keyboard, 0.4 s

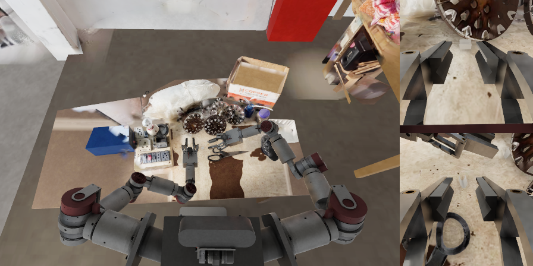R 72 1135 446, -78 62 -4, -4 2 100, 28. L -52 1163 486, -4 41 91, 100 0 4, 28. Camera 1191, 1 91 42, 100 -1 0

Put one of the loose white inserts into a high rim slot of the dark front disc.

R> a5 f5 w2 q1 x1 L> f3 w5 x1
